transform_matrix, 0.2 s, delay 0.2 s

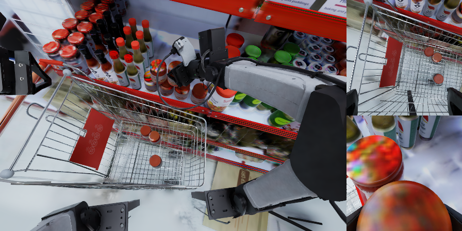R 451 -72 138, 61 49 -63, 65 -76 3, 66. L 276 264 319, 49 -1 -87, -5 -100 -1, 87. Camera 56 6 562, 44 -10 -89, -11 -99 5
right matrix: 0.461 0.645 0.609 0.451 0.423 -0.763 0.488 -0.072 0.780 0.032 -0.625 0.138; gripper: 0.066
left matrix: 0.868 -0.047 0.494 0.276 -0.046 -0.999 -0.014 0.264 0.494 -0.011 -0.869 0.319; gripper: 0.087

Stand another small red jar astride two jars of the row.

right matrix: 0.500 0.632 0.592 0.449 0.422 -0.775 0.471 -0.071 0.757 0.014 -0.654 0.108; gripper: 0.046
left matrix: 0.868 -0.048 0.494 0.275 -0.047 -0.999 -0.014 0.264 0.494 -0.011 -0.869 0.319
